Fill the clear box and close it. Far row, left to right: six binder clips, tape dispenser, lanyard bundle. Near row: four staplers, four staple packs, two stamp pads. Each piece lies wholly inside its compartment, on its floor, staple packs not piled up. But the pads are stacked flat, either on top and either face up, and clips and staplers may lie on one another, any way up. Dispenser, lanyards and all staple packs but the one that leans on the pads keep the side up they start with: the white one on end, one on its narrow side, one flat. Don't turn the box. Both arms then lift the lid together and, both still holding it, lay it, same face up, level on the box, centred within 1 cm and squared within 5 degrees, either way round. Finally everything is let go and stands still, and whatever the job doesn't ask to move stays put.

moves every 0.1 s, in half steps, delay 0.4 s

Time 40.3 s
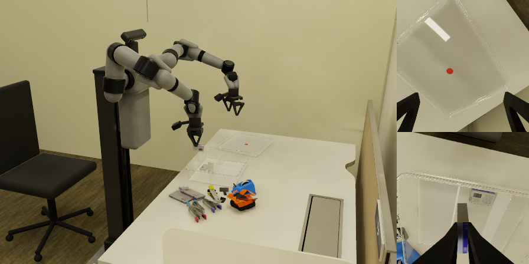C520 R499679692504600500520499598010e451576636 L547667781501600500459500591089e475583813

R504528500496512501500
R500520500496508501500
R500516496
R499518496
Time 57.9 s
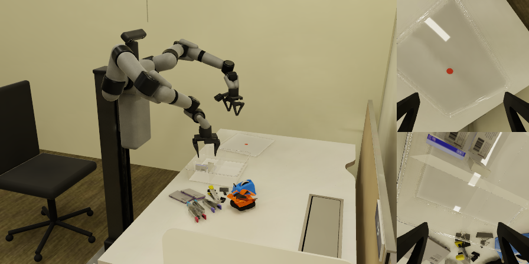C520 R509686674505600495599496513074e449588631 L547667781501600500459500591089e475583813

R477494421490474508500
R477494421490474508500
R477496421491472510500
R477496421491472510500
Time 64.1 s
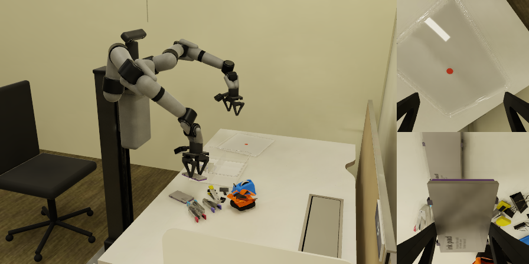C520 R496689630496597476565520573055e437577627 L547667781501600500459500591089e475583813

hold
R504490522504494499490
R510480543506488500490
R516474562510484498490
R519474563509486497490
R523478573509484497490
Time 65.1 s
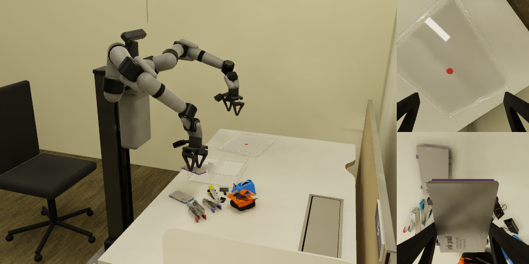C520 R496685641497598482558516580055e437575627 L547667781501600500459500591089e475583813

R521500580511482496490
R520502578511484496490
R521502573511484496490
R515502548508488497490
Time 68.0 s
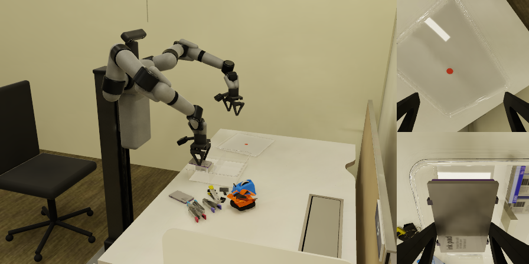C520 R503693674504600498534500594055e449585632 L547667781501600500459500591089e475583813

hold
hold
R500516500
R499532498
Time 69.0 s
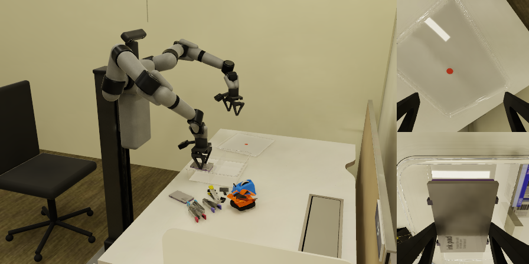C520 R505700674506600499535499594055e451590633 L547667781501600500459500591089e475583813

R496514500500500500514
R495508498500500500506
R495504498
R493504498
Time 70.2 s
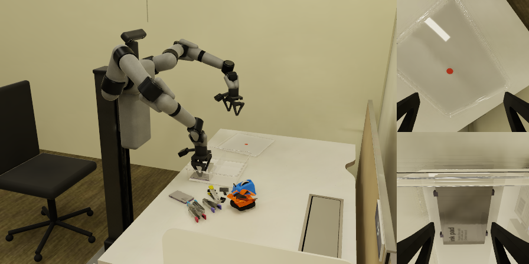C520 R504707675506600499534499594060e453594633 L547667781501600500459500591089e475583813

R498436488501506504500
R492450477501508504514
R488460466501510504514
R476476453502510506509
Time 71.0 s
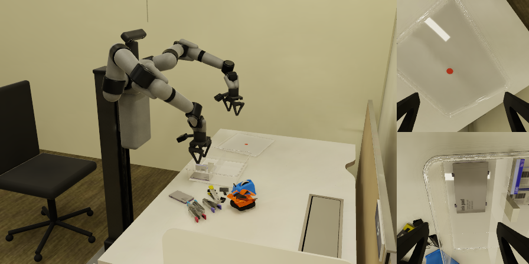C520 R502688670504600501539498592073e445581630 L547667781501600500459500591089e475583813

R466498431504514505500
R465498428502514506500
R466498430502514506500
R466496431502514506500
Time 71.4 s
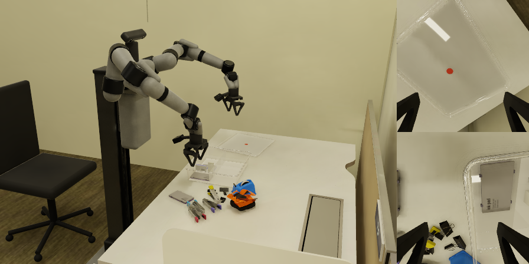C520 R496687659500600503546497589074e439579627 L547667781501600500459500591089e475583813

R467496429503514508500
R466498431505514507500
R470500436504514505500e472506487
R479502465503510503500
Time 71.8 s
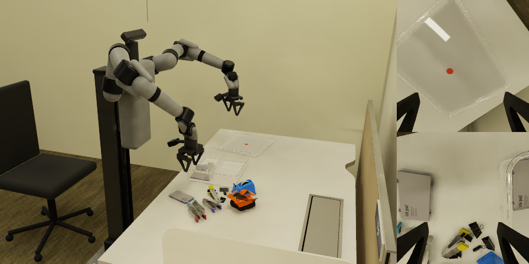C520 R490687645497600505553497585074e432577624 L547667781501600500459500591089e475583813

R483510472501508504500
R483516470501506504500
R490512478
R497516491501504502500
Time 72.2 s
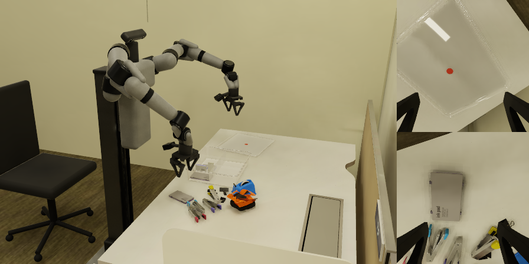C520 R484687633494600507561498579074e427577622 L547667781501600500459500591089e475583813

R500520496
R499522492501504502500
R504518499
R506512500
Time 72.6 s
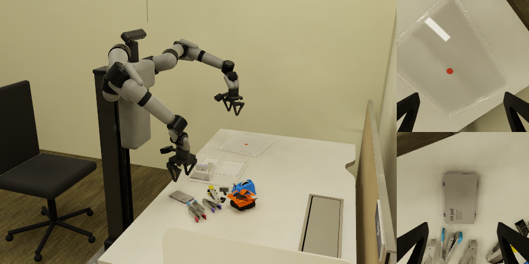C520 R481690628492599508564499577074e427579621 L547667781501600500459500591089e475583813

R506510500
R506510498
R506510498
R506508500
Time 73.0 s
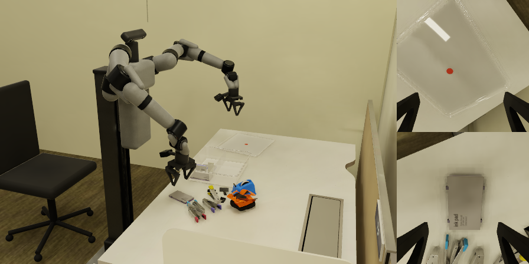C520 R480694627491599509565500576074e428581621 L547667781501600500459500591089e475583813

R506508500
R508506499
R506502500
R506498500
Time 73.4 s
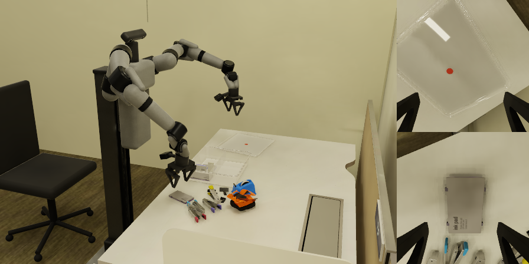C520 R480696627490599509565500576074e428583621 L547667781501600500459500591089e475583813

R506498500
R506498500
R506498500
R504498500
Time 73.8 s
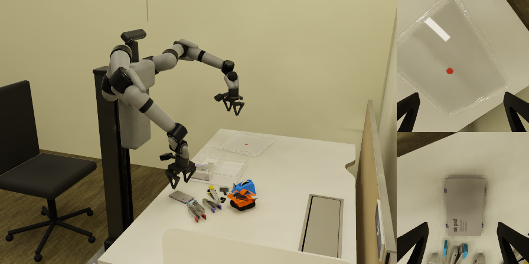C520 R480698627491599509565500576074e429584621 L547667781501600500459500591089e475583813

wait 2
R502514499
R504530499
R500546500
R498552505
R498546505
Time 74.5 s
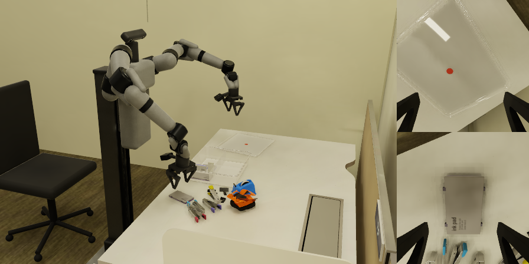C520 R481698627492599509565499576074e430585621 L547667781501600500459500591089e475583813

R499538503
R498528501
R498520501
R498512501
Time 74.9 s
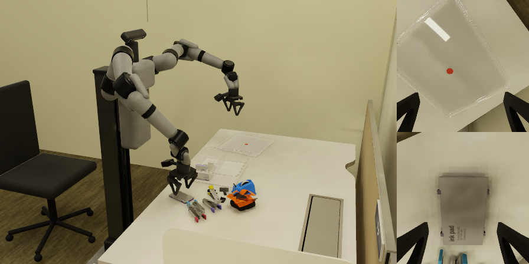C520 R481706627491599508565499576074e432589621 L547667781501600500459500591089e475583813

R500508500
R499504498500502500470
R497502499501502502470
R499502498501502502482
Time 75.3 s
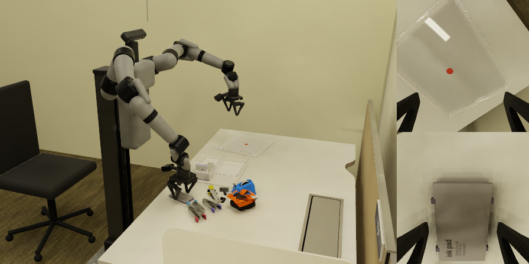C520 R481711628491599509565499576074e434593621 L547667781501600500459500591089e475583813

R497502499501500502490
R496502501501500502490
R494502502501500502490
R496492501
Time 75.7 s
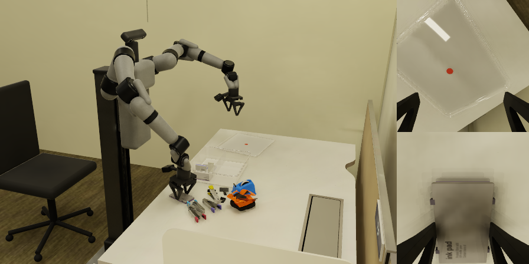C520 R482711627492599508566499576055e434594622 L547667781501600500459500591089e475583813

R496480501
R498462501
R501444497
R498432494
R497424492
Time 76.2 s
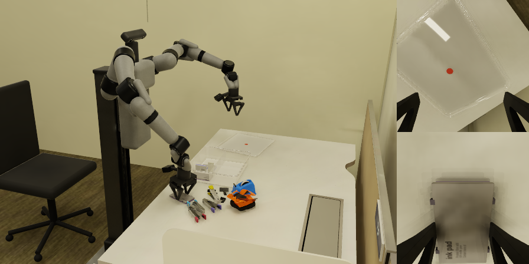C520 R482711627491599509566499575055e434593622 L547667781501600500459500591089e475583813

R498428494
R498436494
R496464495
R497484497
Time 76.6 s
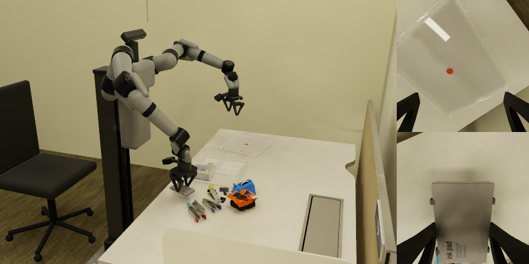C520 R482699628491599509565499576055e431586621 L547667781501600500459500591089e475583813

R495498498
R496498500
R494498500
R496498500
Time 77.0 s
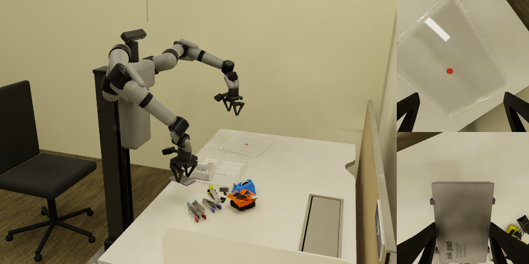C520 R483691627492599509565499576055e428580621 L547667781501600500459500591089e475583813

R496500500
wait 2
R509486518499496498490
R519472540499490498490
R531466555499488496490
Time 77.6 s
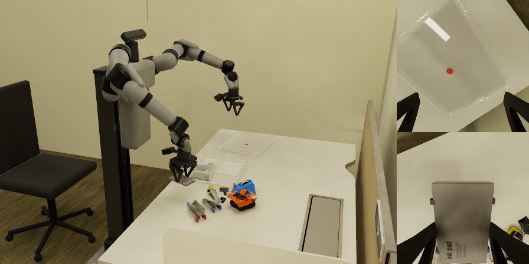C520 R482691627491599509566499575055e428579622 L547667781501600500459500591089e475583813

R533468556498488494490
R534478564499486496490
R534484564499486496490
R537494565499488496490
R538496567499488496490
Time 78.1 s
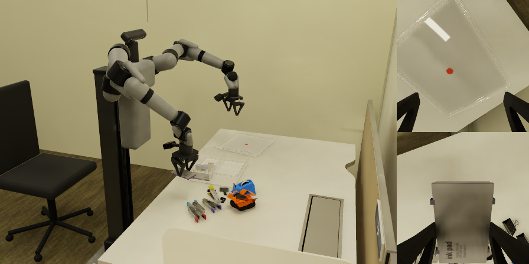C520 R485686634492599508561499579055e428577622 L547667781501600500459500591089e475583813

R536500568499486496490
R539498571499486496490
R541498570499486496490
R540498573500486496490
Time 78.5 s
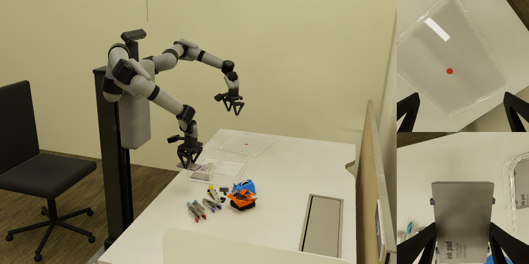C520 R490683646492600506554499584055e432577624 L547667781501600500459500591089e475583813

R537500572500488496490
R532502569499488498490
R521502546499492498490
R519510535501494497490
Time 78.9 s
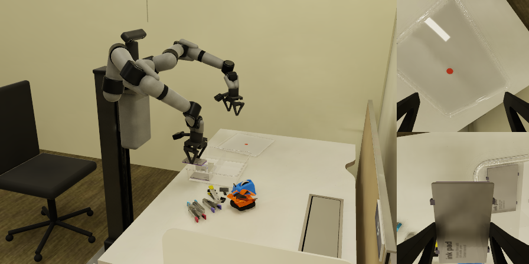C520 R496683659493600504546500589055e439578627 L547667781501600500459500591089e475583813

R521516528499496498490
R518514521
R515516518500496496490e511522500
R513522506499496496490e508524499
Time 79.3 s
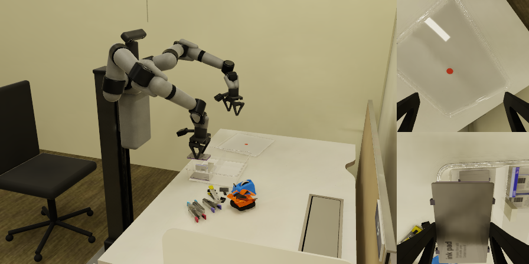C520 R500683671494600504538499592055e446581630 L547667781501600500459500591089e475583813

R508528504
R506520500499498498490
R507516502
R507514502
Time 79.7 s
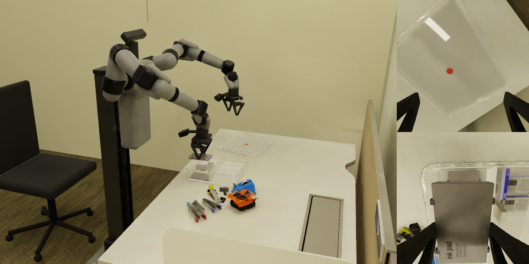C520 R502686675494600504536498593055e449584631 L547667781501600500459500591089e475583813

R507514502
R508512504
R509512501
R509514501
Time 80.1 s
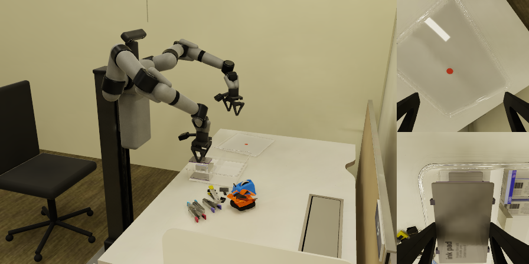C520 R502690674494600503535499594055e449586631 L547667781501600500459500591089e475583813

R510510503
R510506503
R509502501
R509502501
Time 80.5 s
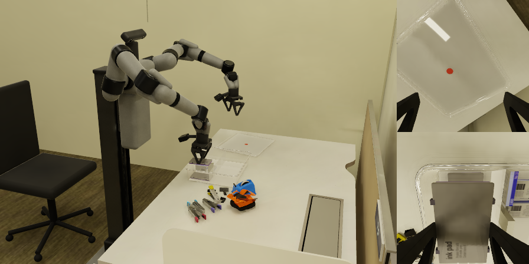C520 R502692674494600503535499594055e450588631 L547667781501600500459500591089e475583813

R509502501
R508502499
R504502500
hold
hold
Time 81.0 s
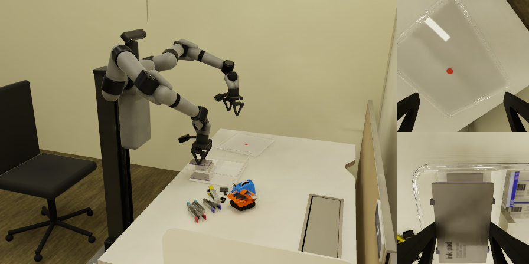C520 R502692675494600503535499594055e450588631 L547667781501600500459500591089e475583813

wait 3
R500516500
R500532500
R498546501
R497550503
R495546504
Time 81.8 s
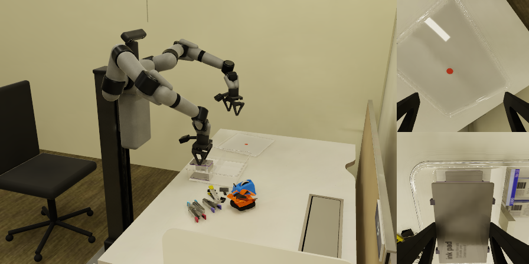C520 R503693674495600503535499594055e451589632 L547667781501600500459500591089e475583813

R494542502
R497530503
R496522501
R497510503498500501514
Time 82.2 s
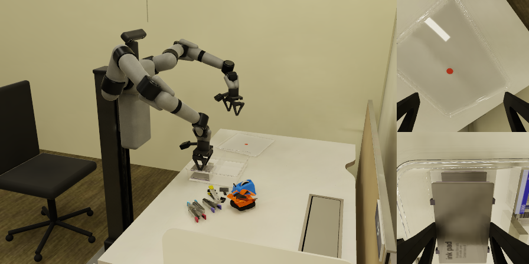C520 R504702674496600503535498594055e452595633 L547667781501600500459500591089e475583813

R498504501498500501506
R498484501
R496466500
R497442499
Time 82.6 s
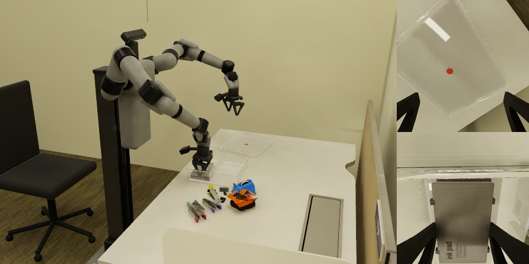C520 R504707675496600503536498593056e453598633 L547667781501600500459500591089e475583813

R496430495
R496432489
R495438487498504501500
R494452479498506501481
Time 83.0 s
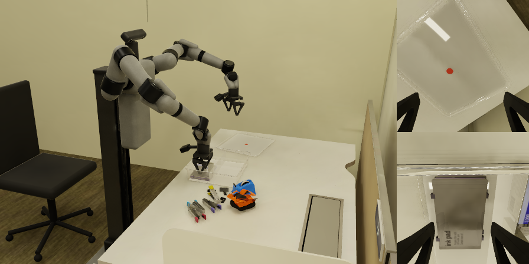C520 R504702676496600503535498594060e453595633 L547667781501600500459500591089e475583813

R496460472498508501481
R495474453498510501491
R493482445500510500500
R491490435500512500500
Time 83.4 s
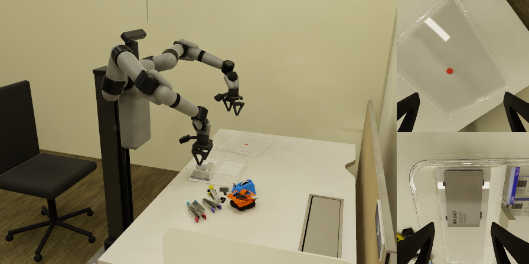C520 R503691674496600503537499593051e449587631 L547667781501600500459500591089e475583813

R492494431500512500500
R494496426500512500500
R496496425499512498500
R496496427497512499500
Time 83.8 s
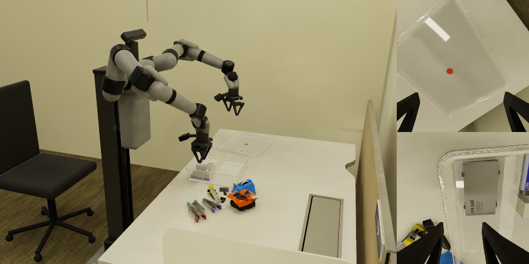C520 R503688666497600502542500591041e445584629 L547667781501600500459500591089e475583813

R493496428498512501500
R493496428500512500500
R492498426499512498500
R490500427499512498500
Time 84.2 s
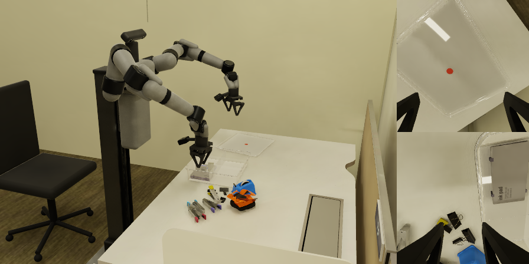C520 R502687650497600502550500586041e440582626 L547667781501600500459500591089e475583813

R491500429500512500500
R491498429500512500500
R493498428500512500500
R491500429500512500500
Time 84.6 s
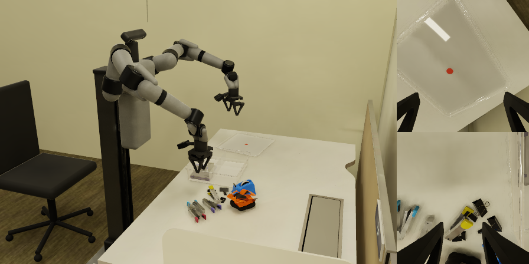C520 R501687636499600501557500582041e437582624 L547667781501600500459500591089e475583813

R491500429500512500500e488514490
R488502434500512500500e490516489
R485506435500512500500
R488506462501506502500
